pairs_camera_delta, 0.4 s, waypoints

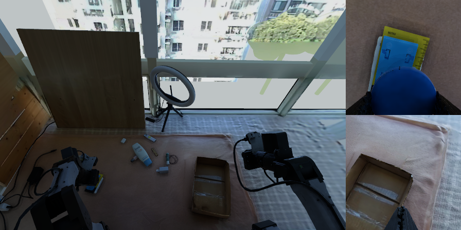R 296 168 710, -19 9 98, 97 -14 20, 2. L -389 318 823, 0 52 85, 100 -2 1, 52. Camera 902, 3 -68 -73

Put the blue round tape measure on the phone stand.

R: position x=+0 y=+0 z=+0 grip=+1 | L: position x=-8 y=+7 z=+19 rotation rx=+3.0 ry=-2.2 rz=+0.7 grip=-5
